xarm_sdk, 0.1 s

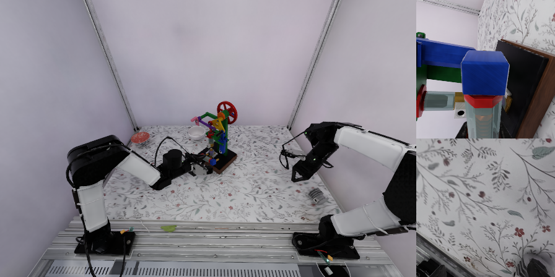R 222 -365 127, 1 21 -98, 62 -77 -16, 70. L 334 43 119, 66 -71 -23, -32 1 -95, 24. Camera -176 4 666, 77 2 -64, 1 -100 -2
right.set_servo_cartesian([221.6, -365.1, 127.2, -170.5, -7.7, 37.3])
right.set_gripper_position(625)
left.set_servo_cartesian([333.9, 42.7, 119.2, -103.8, -13.0, -134.0])
left.set_gripper_position(215)

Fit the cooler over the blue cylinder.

right.set_servo_cartesian([220.5, -411.8, 119.0, -174.6, 3.8, 28.9])
right.set_gripper_position(634)
left.set_servo_cartesian([343.5, 53.3, 129.1, -93.8, -6.0, -133.3])
left.set_gripper_position(0)
